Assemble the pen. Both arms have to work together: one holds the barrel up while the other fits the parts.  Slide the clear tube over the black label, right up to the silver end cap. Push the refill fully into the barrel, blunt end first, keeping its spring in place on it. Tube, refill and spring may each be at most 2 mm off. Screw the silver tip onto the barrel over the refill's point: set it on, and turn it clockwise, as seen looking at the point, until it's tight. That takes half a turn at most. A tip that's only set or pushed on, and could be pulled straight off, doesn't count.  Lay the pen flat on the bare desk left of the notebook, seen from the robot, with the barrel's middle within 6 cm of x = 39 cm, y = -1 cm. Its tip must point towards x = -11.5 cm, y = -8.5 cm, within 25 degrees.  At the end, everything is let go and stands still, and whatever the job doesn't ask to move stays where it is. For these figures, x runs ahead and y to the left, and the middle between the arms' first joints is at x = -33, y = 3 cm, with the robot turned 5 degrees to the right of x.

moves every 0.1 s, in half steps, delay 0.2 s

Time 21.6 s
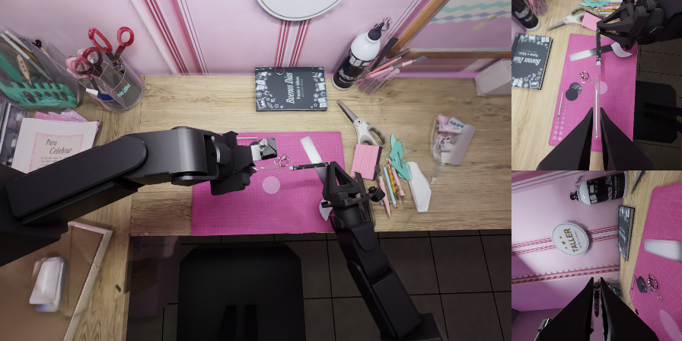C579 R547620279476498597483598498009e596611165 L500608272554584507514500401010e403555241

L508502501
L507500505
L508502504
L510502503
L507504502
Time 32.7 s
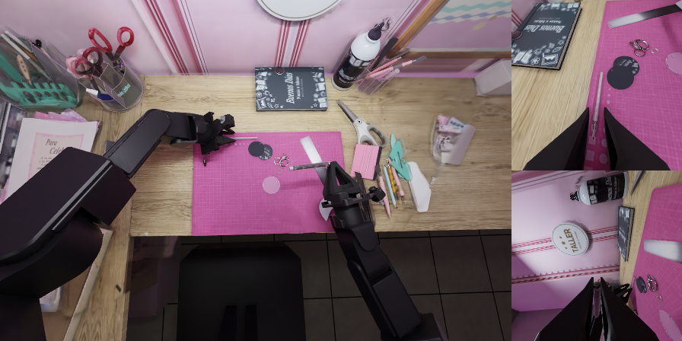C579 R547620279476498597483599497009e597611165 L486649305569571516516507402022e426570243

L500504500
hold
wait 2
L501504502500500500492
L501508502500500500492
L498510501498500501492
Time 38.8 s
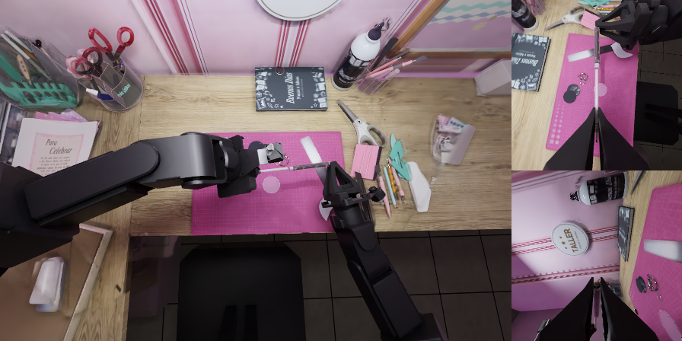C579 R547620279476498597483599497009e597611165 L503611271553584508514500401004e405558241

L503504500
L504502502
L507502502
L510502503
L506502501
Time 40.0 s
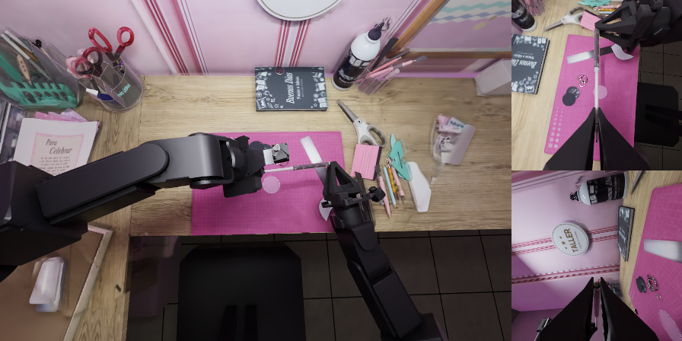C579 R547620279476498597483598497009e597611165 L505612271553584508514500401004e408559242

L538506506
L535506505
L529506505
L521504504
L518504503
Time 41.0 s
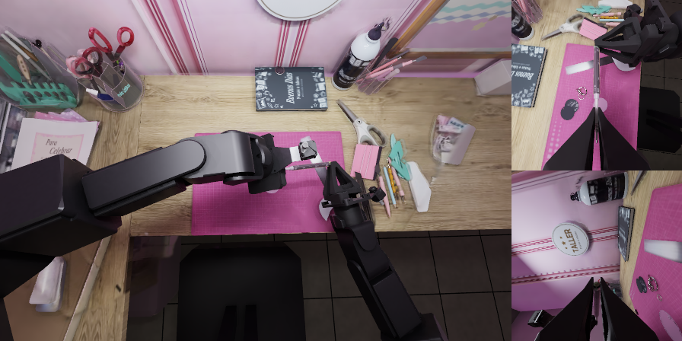C579 R547620279476498597483598498009e597611165 L517614273553584508514500401004e418560245

L506502501
hold
L500500500500500500528
L500500500500500500528
L500500500500500500517
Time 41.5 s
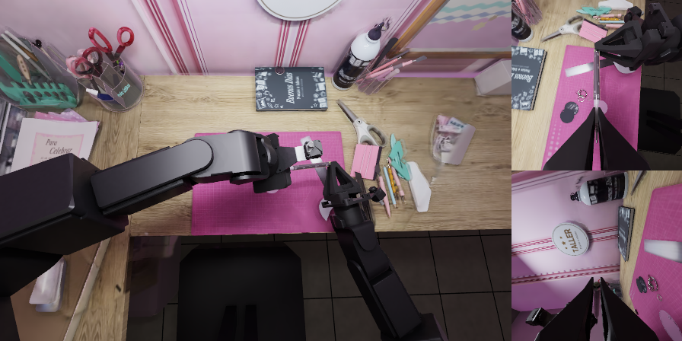C579 R547620279476498597483598498009e597611165 L519614273553584508514500401015e420560245

hold
hold
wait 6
L470476498500496500500
L439450495502492499500
L427450495503482495500
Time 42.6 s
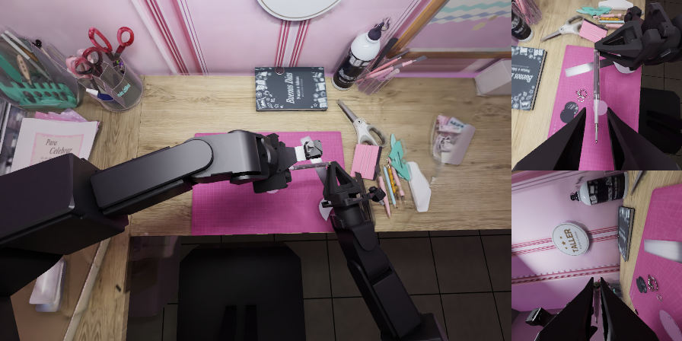C579 R547620279476498597483598498009e597611165 L518614273552585508516500401031e417560244

L431456504509468493500
L447472494508468491500
L454484481507474489500
L448502486507470492500
L445502492505468493500
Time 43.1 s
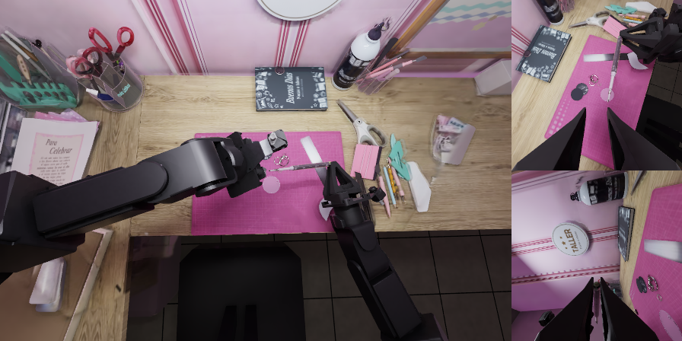C579 R547620279476498597483598498009e597611165 L502610275550583527542504409031e404561240

L449502494505468491500
L450506499508468491500
L449514497505468493500
L452516500505466493500
L454518503507466492500
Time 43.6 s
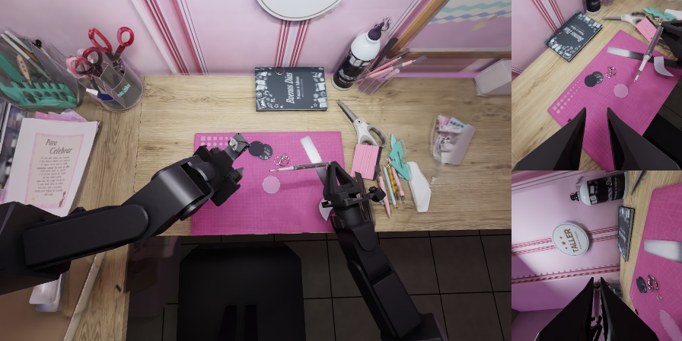C579 R547620279476498597483598498009e597611165 L488615276541579546570506429031e396569234

L456524502505468493500
L455528505505466493500
L458528508505466493500
L462532507505466493500
L464532513505464493500
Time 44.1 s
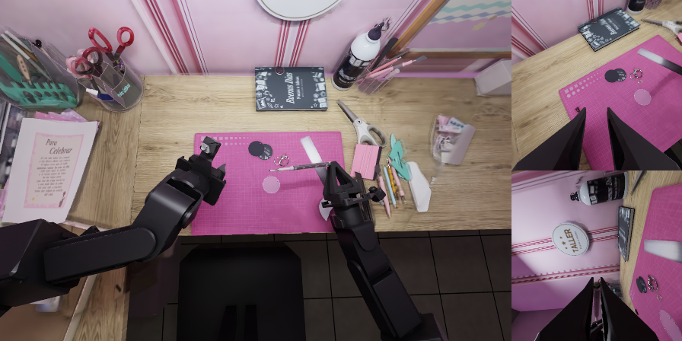C579 R547620279476498597483598498009e597611165 L477623279526574562589506455031e395579230

L471536518505464493500
L476538522507464492500
L477540519505464493500
L477538519503466495500
L485524517502476496500
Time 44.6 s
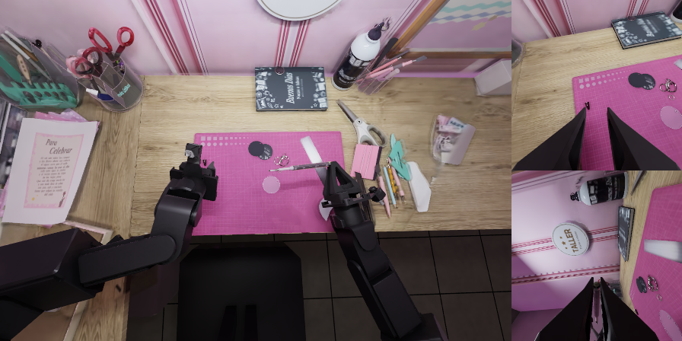C579 R547620279476498597483598498009e597611165 L469633282507569572599503487031e399590225

L490518516502480496500
L490514516505480496500
L492518512502482496500
L495518509502486496500
L492510512502486496500
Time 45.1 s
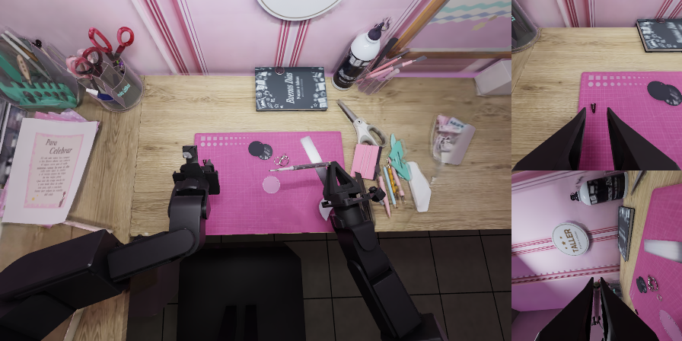C579 R547620279476498597483598498009e597611165 L467640284496568573600501504031e405598222

L492506509500490497500
L496504508e507518487
L496506508e506520482
L497516505498496497500
L497508505
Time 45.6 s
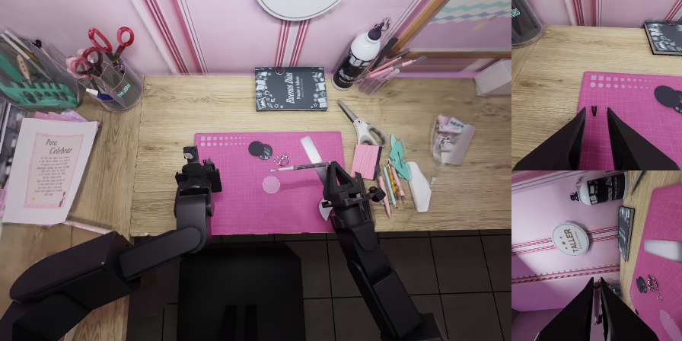C579 R547620279476498597483598498009e597611165 L466643285493566575600501509031e407602220

L496496508
L498492507
L498492507
L498494507
L498492507
L498492507
L498492507
L498494507
L498492507
L499494506
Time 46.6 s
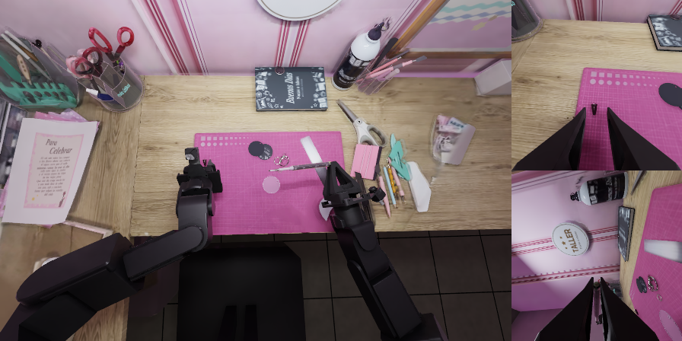C579 R547620279476498597483598498009e597611165 L466644285493567574600501509031e408604218

L499496506
L499496506
L498496504
L499494506
L498494504
L498494504
L499494506
L499494506
L498494504
L495506509500498497492
L492514512500498497492
L486522508499496498495
L491516505
L495512504
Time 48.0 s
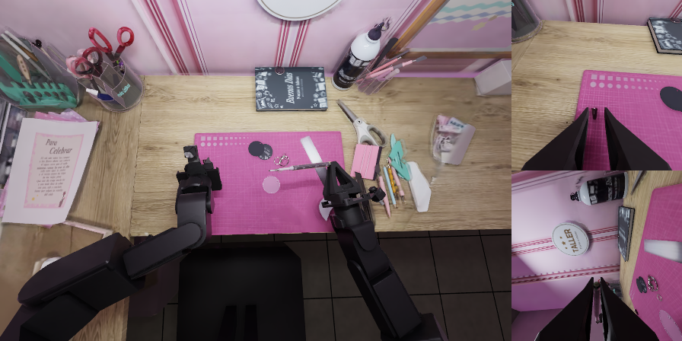C579 R547620279476498597483598498009e597611165 L465646287493566575600500509023e408605217

L499510506
L498516504
L497514502
L497512502
L498508504
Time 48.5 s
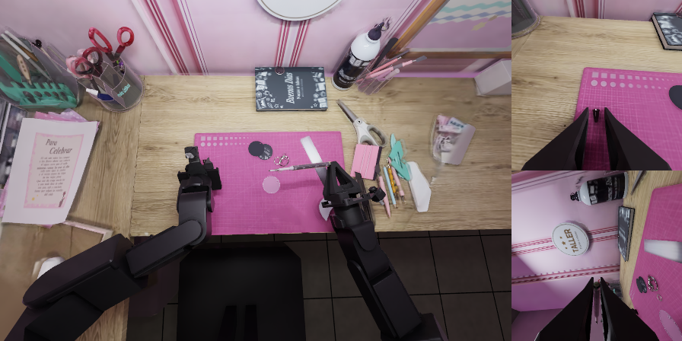C579 R547620279476498597483598498009e597611165 L464650287493566575600500510023e408607216

L498506501
hold
hold
hold
hold
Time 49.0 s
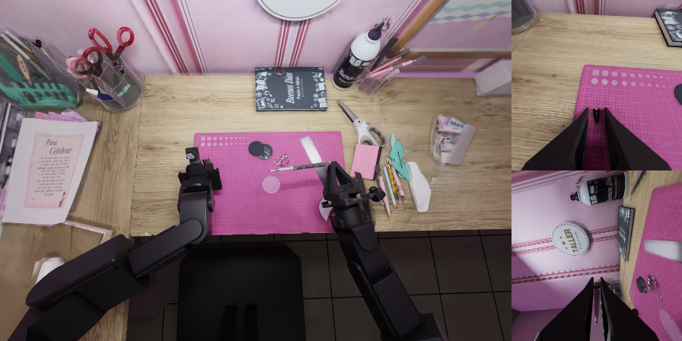C579 R547620279476498597483598498009e597611165 L464651287493566574600500510023e409607215

hold
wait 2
L500504497
L501508494
L502508496498500501492
L502504499498500501492
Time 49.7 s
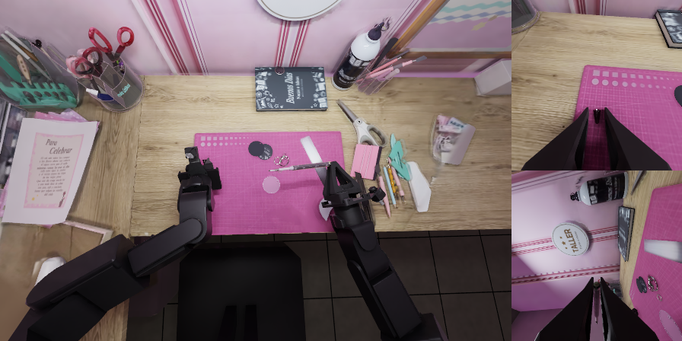C579 R547620279476498597483598498009e597611165 L464651287493566574599499510023e409608215

hold
hold
hold
hold
hold
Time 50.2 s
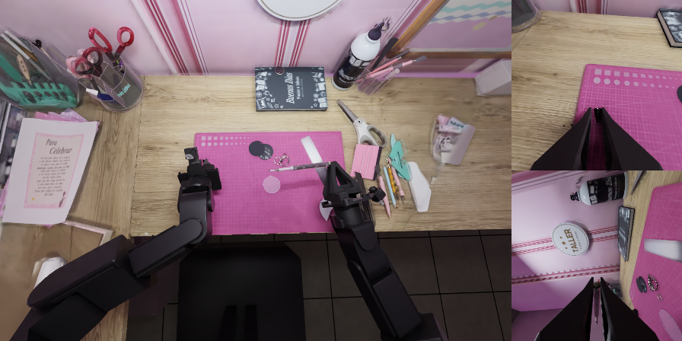C579 R547620279476498597483598498009e597611165 L464651287492566574599499511015e409608215

hold
hold
hold
hold
L499500498500500500494
L499500498500500500494
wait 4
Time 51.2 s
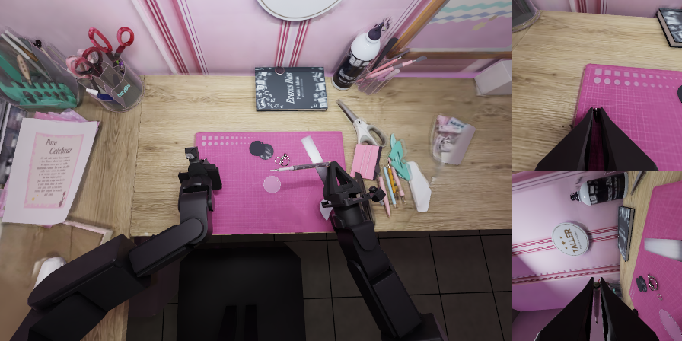C579 R547620279476498597483598498009e597611165 L464651287492567574599500511011e409608215

L499500498500500500489
L499500498500500500489
L499500498500500500491
L499500498500500500491
L499502498500500500491
L505474496497512500491
L509446493494522502491
L511432494495534504491
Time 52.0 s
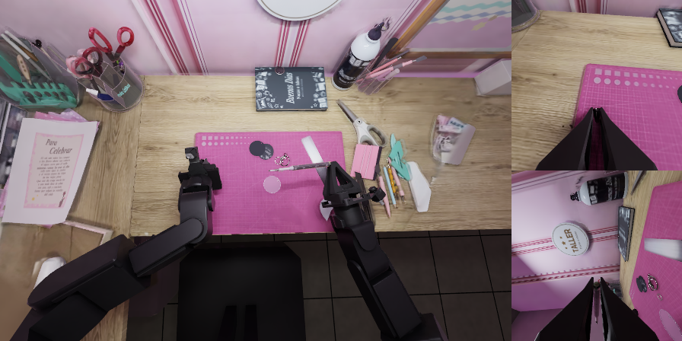C579 R547620279476498597483598498009e597611165 L465651287494569572600500509010e407606216

L509422511498538501491
L507426509497536500491
L510434503496536501491
L512438498496536501491
L511434504498536501491
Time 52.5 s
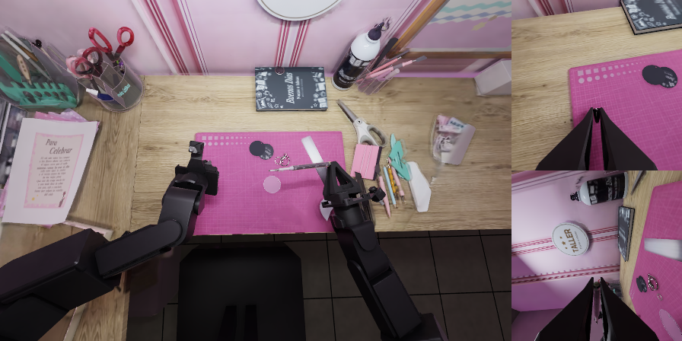C579 R547620279476498597483598498009e597611165 L470641283515577562597501475010e398594222

L511436504496536501491
L510438503496534501491
L511438504497534502491
L513442500496536501491
L514442504496534501491
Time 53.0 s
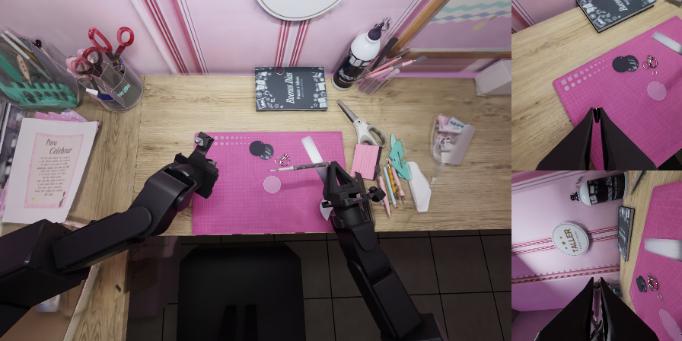C579 R547620279476498597483598498009e597611165 L475631280533583546583498444010e391582226

L507446509495532504491
L508450514497532502491
L507454515495530504491
L510456513494530505491
L516454513494530502491
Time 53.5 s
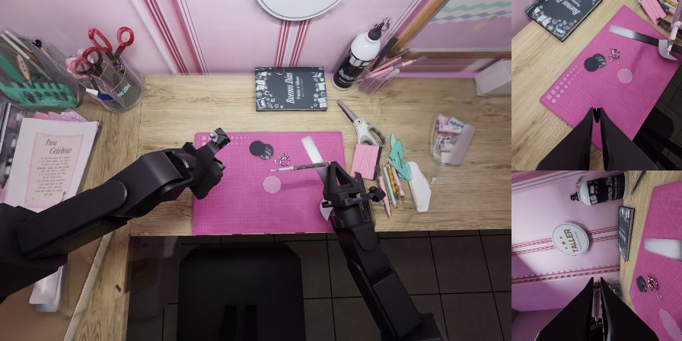C579 R547620279476498597483598498009e597611165 L482621276545586523557492418010e391572231

L530452512496532501491
L533456509494534502491
L532458508494532502491
L530458512494530502491
L543464506496520501491
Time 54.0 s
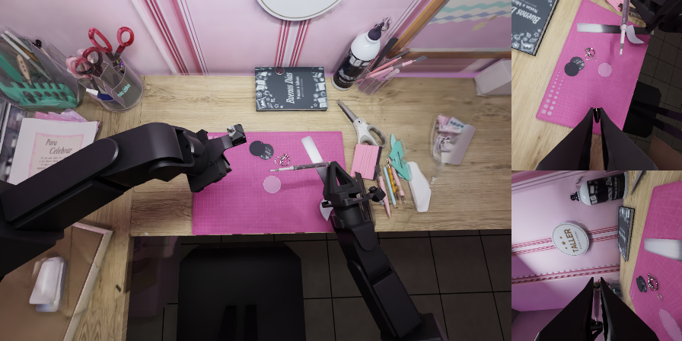C579 R547620279476498597483598498009e597611165 L488613273546589499527485405010e397564236

L552470507
L553474493502504499491
L541476490502506499491e527474514
L532486498e523476513
L521496507507500499491
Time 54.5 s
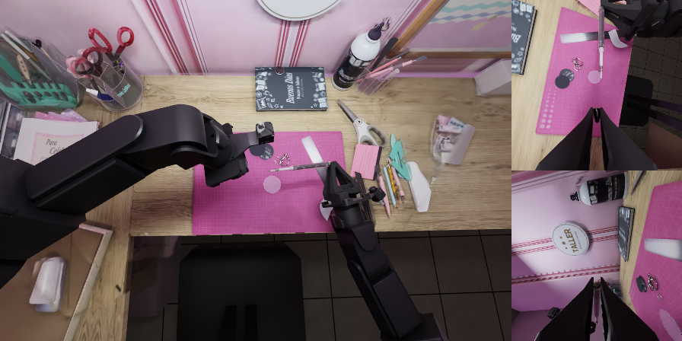C579 R547620279476498597483598498009e597611165 L498609271545589490518480404010e405560241

L517500505
L514502504
L515504503
L512504503
L511504501
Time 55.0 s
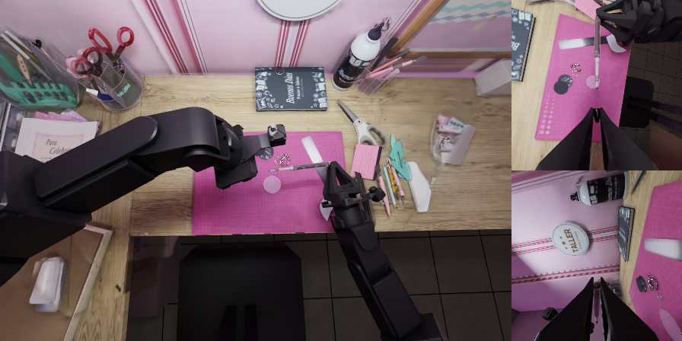C579 R547620279476498597483598498009e597611165 L501609271545589492518482403010e409559242

L511506504
L512506503
L511506501
L510504503
L511504504
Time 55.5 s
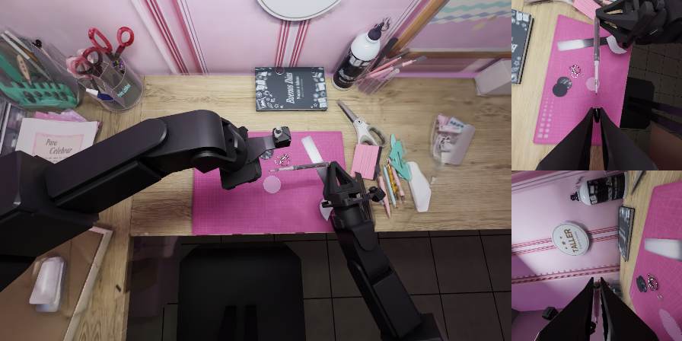C579 R547620279476498597483598498009e597611165 L503610271545589492517482403010e410560243

L508502504
L505500503
L504500505
L504498505
L502498503
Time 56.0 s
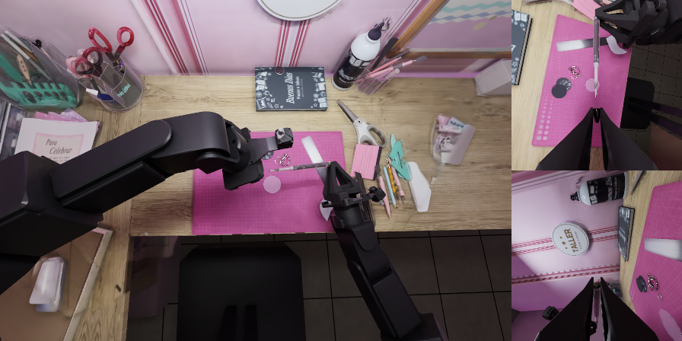C579 R547620279476498597483598498009e597611165 L504611271545589492518482403010e411560243

L504498502
L504498502
L504498502
L504498502
L504498502
L504498502
L504498502
L504498502
L504498502
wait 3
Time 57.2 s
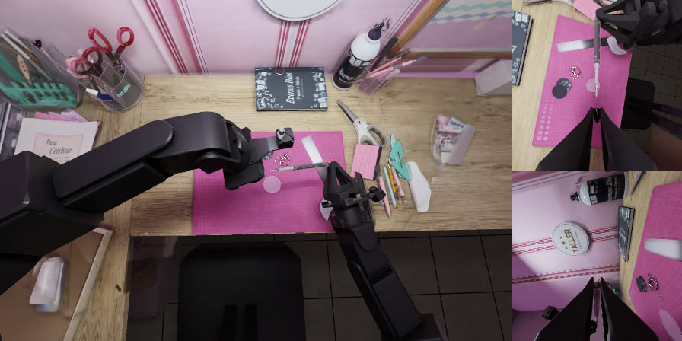C579 R547620279476498597483598498009e597611165 L504611271545589493518483403010e412560243

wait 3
L506502501498504501491
L508506501498508501491
L511506504
L505506503500502500491
L503506500498504501491
L502508499
L510508500
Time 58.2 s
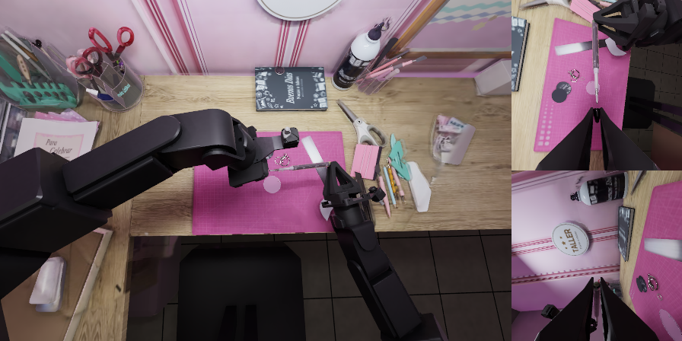C579 R547620279476498597483598498009e597611165 L506612272546588490513482402010e415560244

L513506500
L516506500
L513506500
L511506501
L511506501
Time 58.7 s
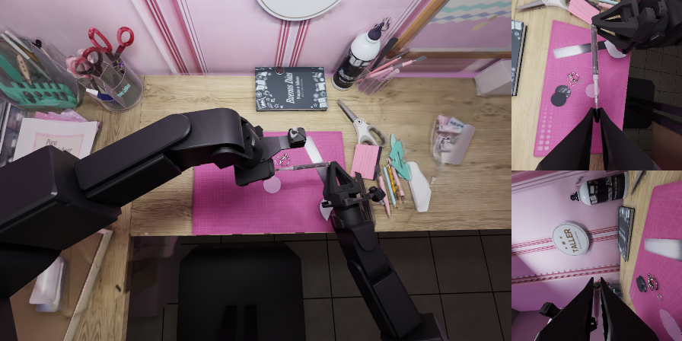C579 R547620279476498597483598498009e597611165 L510613272545589489513482402010e418561245

L508506501
L503504500
L497504500
L497504500
L497504500
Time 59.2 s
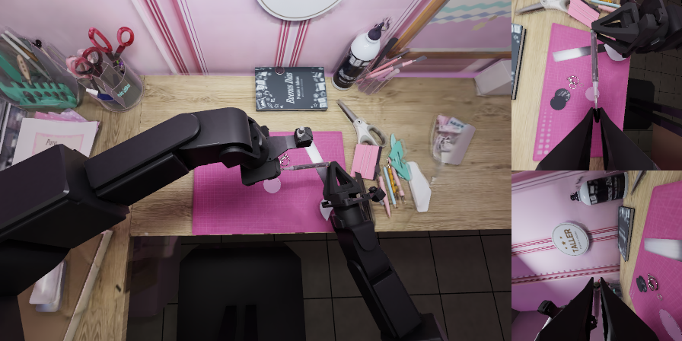C579 R547620279476498597483598498009e597611165 L512613272545589489513482402010e420561245

L497504500
L497504500
L497504500
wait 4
L514502502
L529506505
L540506502
L537506501
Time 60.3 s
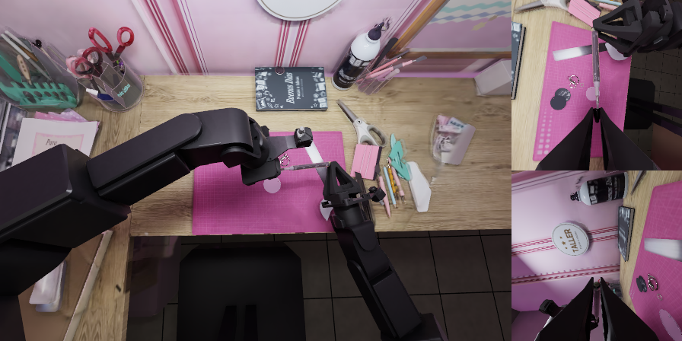C579 R547620279477498597483598498009e597611165 L514614273545589490513482402010e422561245

L522506503
L515504503
L514504502
L516504500
L517502502
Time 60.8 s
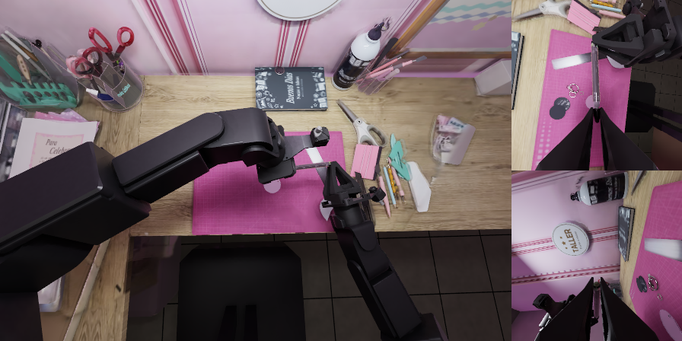C579 R547620279477498597483598498009e597611165 L520615273545589490513482402010e428561246

L517504502
L512502496511502501491
L511498491524506501491
R493494498 L507496487532508502491
R490492497 L504492486535510503491
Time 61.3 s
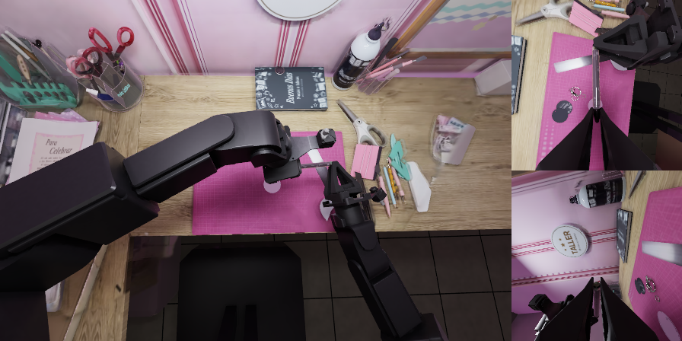C579 R549621279478500598484599497009e597611165 L522617274543590497512491401010e431561246

R488490497 L502492483534512504491
R488488497 L503492485537512504491
R488488497 L503492485537512504491
R488490497 L503494485535512505491
R488490497 L502494486535512505491
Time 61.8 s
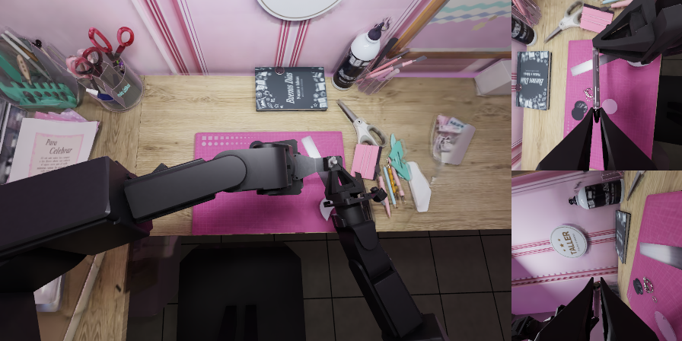C579 R549622279478500598484599496009e597610165 L523617274539589526506525403010e429560246

R488490497 L502494486534512504491
R488490497 L501494489534510504491
R488490497 L501492494537510504491
R488492497 L499492493520508502491
R488492497 L500494490
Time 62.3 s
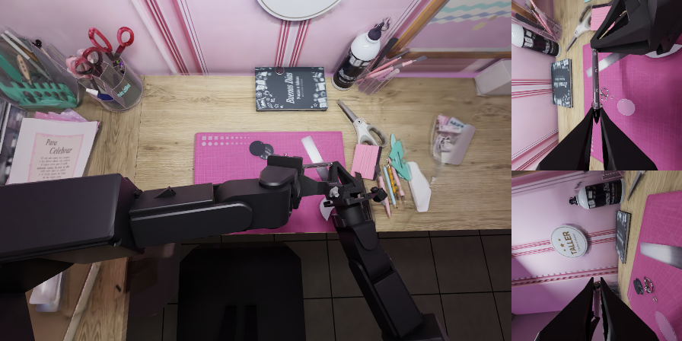C579 R549621279478500598484599497009e597610165 L523617275537577552497557418010e429560246

R490492497 L499492496
R490492497 L501492494
R490492497 L499492496
R490492497 L501494494
R490492497 L499492496
R492492499 L499494496
R492492499 L500494497
R492494499 L499494496
R490494497 L499494496
R490496497 L499494496
R490494497 L500494497
R493494498 L499494496
R492494499 L499494496
R492494499 L499496493511504501491
R493494498 L500498490524506501491
R493496498 L498502488528506503491
R493498498 L500502490531508503491
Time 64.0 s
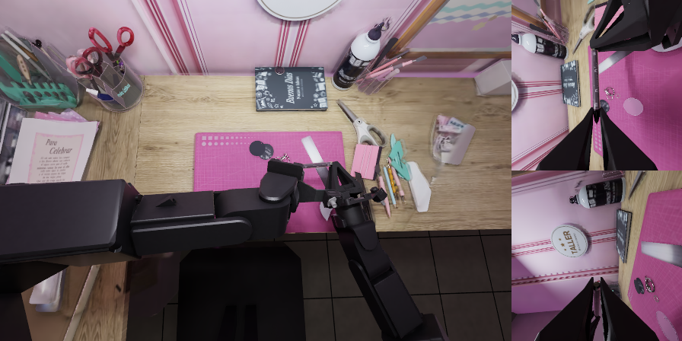C579 R549621279478499597484599497009e597610165 L523616275537571560494566425010e430560246

R493500498 L498504491532508505491
R494500499 L500504490531508506491
R496500498 L500506490531508506491
L501506492532508505491
L501508492532506505491
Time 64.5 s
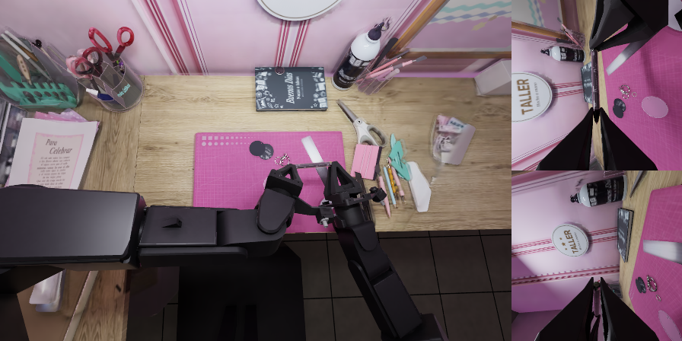C579 R548620279477499597483599497009e597611165 L522616275539550577487586451010e432561246

L502508493531506506491
L502512496529508508491
L502512496531506506491
R501504502 L502512496531506506491e505536491
R501504502 L502512499531506506491e498542488
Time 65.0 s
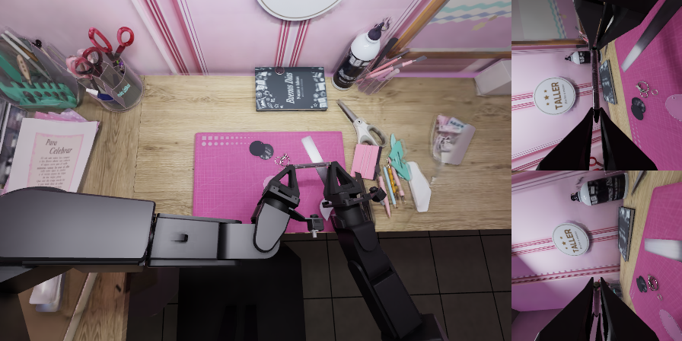C579 R547620278477498597483599498009e597611165 L522615274542524588481597482010e435565245

R500506500 L499514498528504503491
R500506500 L499510498529506505491
R500506500 L500510500532506508491
R503506500 L500510503533504509491e492544483
R503508500 L501506502532504508491e485552481
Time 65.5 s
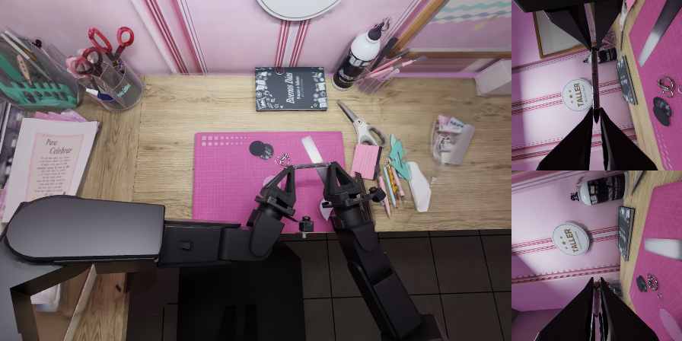C579 R547620278476498597483598498009e597611165 L521615274547498588477596515010e435572243

R500506500 L497504500526502500491
R503506500 L501498502517504502491
R503508500 L501504504e498508497
R504508502 Le496508498
R501508502
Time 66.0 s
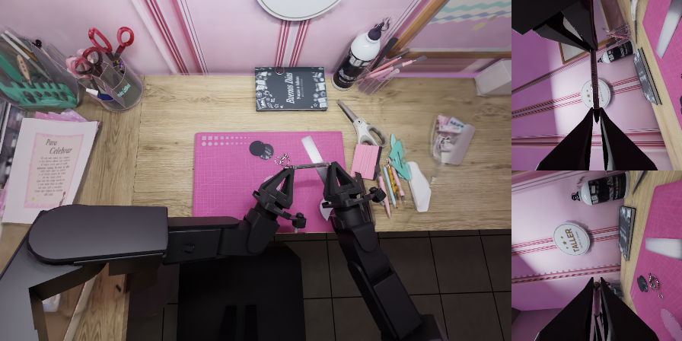C579 R547620278477498597483598498009e597611165 L522615274550481584474590535010e435577241

R501506502
R503506500
R503508500
R503508500
R501506502
R501506502
R503508500
R503508500
R501508502
R501506502499500498526
R503506500499500498526
R506508501499500498520
R515512506 L498494504
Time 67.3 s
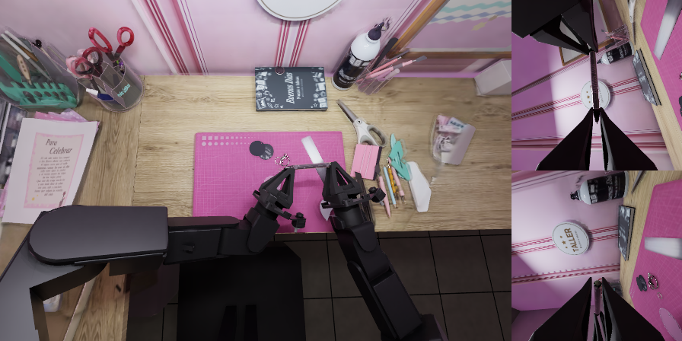C579 R546619278475498597482598498031e597611165 L522616273551482584473590535010e434578241

R518514506496506498500 L497494505
R519516505496506498500 L497496502
R518514506498504497500 L497496502
R529516498498504497500 L474490503495492491491
R540520489496506498500 L451482503489488483491
R552522484495508497500e492510455 L445488505482486474491
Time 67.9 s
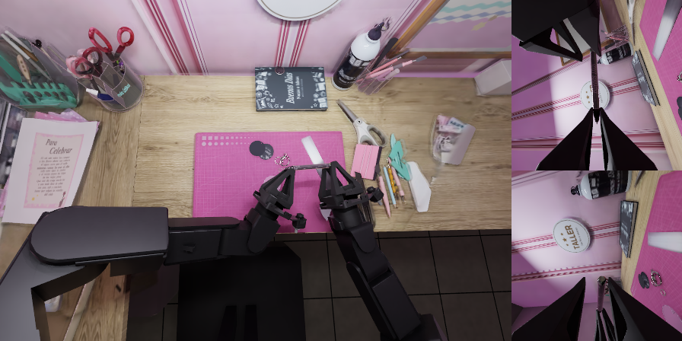C579 R545618277473495596482598500033e596611163 L521615274549481585474590534010e433580240

R558520482495508497500e486514447 L449496507478482469491e450542476
R557510485499510498500 L463502509478482469491e462550472
R549512484498506497500 L463502509477482467491
R545512492496508495500e481514467 L462500520479482471491
R538510500496508495500e469524471 L462496523481482469491
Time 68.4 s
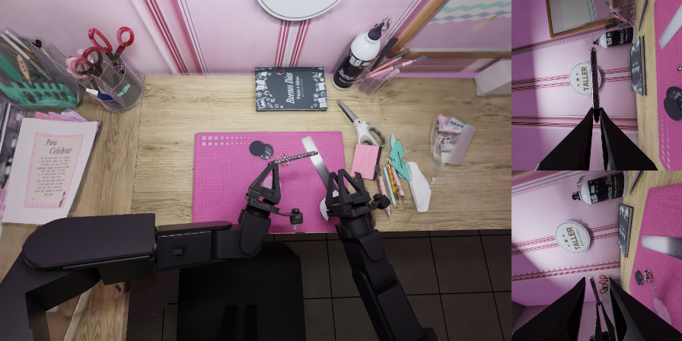C579 R550620272473496596481598498033e594613157 L511615277531487594494599516010e426587236

R529504505501510502500 L465504523481480469491e483536475
R524510504498506497500 L464512526481480469491e486540473
R531514503496508495500e472520484 L463516527478480469491
R529512505496506495500e459526481 L465512533482480474491
R528510503497510502500 L469508535483480472491
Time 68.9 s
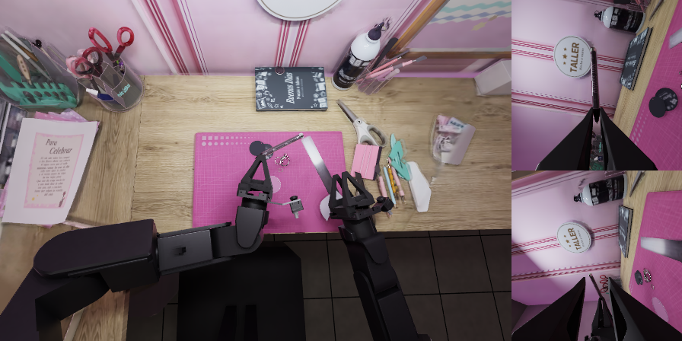C579 R552620272472497596484599498033e589616153 L503616282513499599521598498010e423594231

R527512502498508497500 L472514532482480471491
R530512502496508495500e473516488 L480514529481480469491
R528514503496506495500e463520486 L487512528481482469491
R527510502498510501500 L488510530482482471491e516524485
R527516502496508498500 L484512531482480471491e516522485
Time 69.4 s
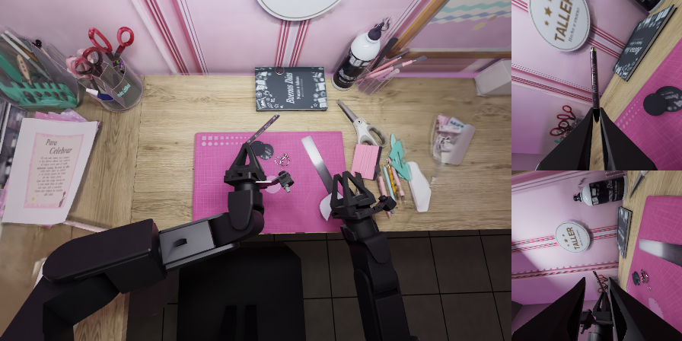C579 R552619272473496596482598499033e582621150 L496620291498515599546588488010e424598228

R530514502496506498500e477512493 L484518528479480468491
R528516503495506497500e468516492 L487514528482482471491
R527512504497510500500 L487514531482480471491
R522510503498506497500 L488516530481480469491
R527512502496506498500 L488518530481482469491
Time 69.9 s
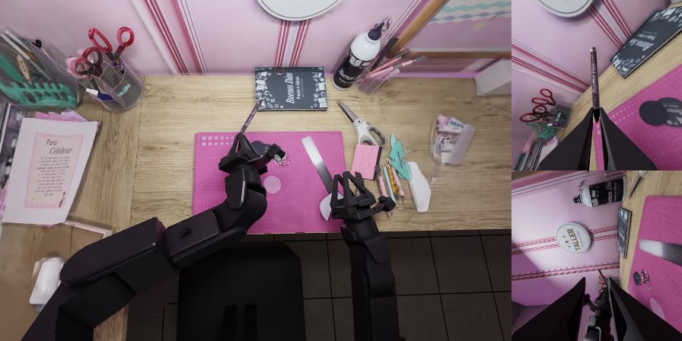C579 R552620272473497596482598498033e575625149 L491624298488533593570570484010e427602226

R528510503496506498500e476510496 L488518530482482471491
R527510504498508497500e470514498 L485518530482480471491
R527510504498510501500 L490520529481480469491
R524512504496506498500 L490520529481480469491
R527512504496506498500 L488520530480480472491
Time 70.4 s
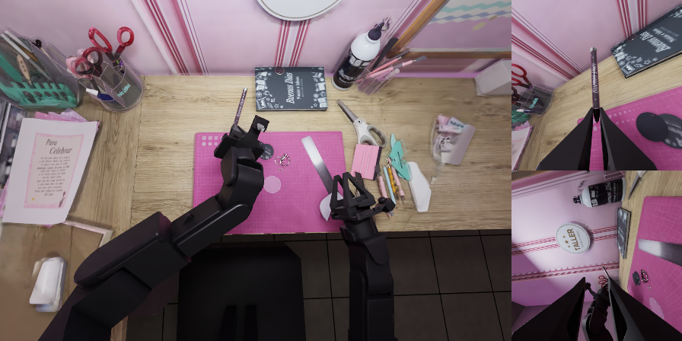C579 R552620271474497596482598498033e571626148 L488629306485553583588546486010e432603225

R527510504498506497500e484506500 L488518530482480471491
R527510504496506498500e479508499 L489518532482480471491
R528510506497508500500 L490512536482480471491
R522508505499506498500 L491508537484480470491e519470523
R525510506496508498500 L490508536484480470491e517468525
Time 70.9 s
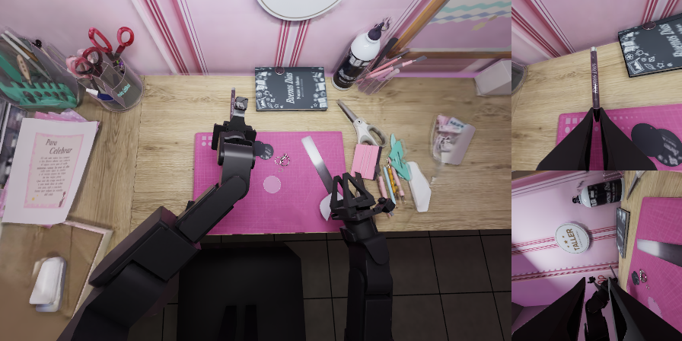C579 R552621271473497596482598498033e568627148 L485638311488572569598520496010e437603226

R527512504496508498500 L487508536486480476491
R525510506499506498500 L494522531489486483491
R525512506496506498500e484506502 L498526527495496494491
R525516506496506498500e481506502 L498528517
R525510506498508501500 L495518517
